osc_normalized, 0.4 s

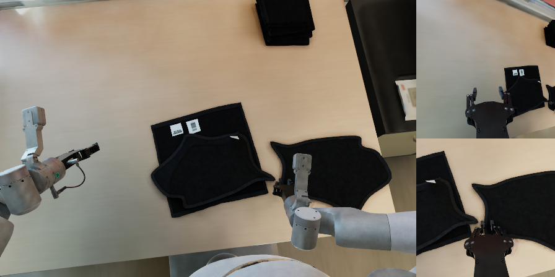R 276 -192 25, 53 -9 -85, -16 -99 1, 21. L 399 372 172, 49 -17 -85, 11 -96 26, 66. Camera 170 56 1032, 26 -3 -97, -10 -100 0

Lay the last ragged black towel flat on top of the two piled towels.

[0.000, 0.001, 0.000, 0.003, 0.004, 0.008, 1.00, 0.000, 0.000, 0.000, 0.000, 0.000, 0.000, -0.91]
